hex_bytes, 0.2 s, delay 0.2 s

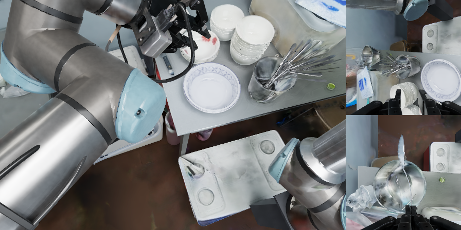R 793 394 528, 0 100 -1, -94 0 -33, 3. L 52 355 322, 67 71 23, -67 71 -23, 30. Camera 756, 0 92 39, 100 0 0

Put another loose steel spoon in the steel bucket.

7977609F47E7701808FE7800800800800800800A79
